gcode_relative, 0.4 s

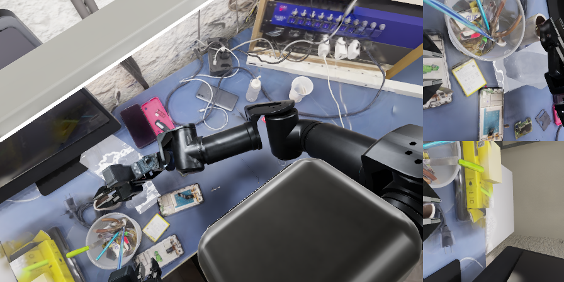R 362 283 131, 8 94 -32, 100 -9 -1, 18. L 133 264 137, 50 -14 -85, -26 -97 0, 26. Camera 162 33 853, 22 -15 -96, -58 -82 0

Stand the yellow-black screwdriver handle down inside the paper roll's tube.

T1 G91 G1 X0.0 Y0.0 Z37.8 A0.0 B0.0 C0.0 S17.1
T2 G91 G1 X0.0 Y0.0 Z0.0 A0.0 B0.0 C0.0 S25.1
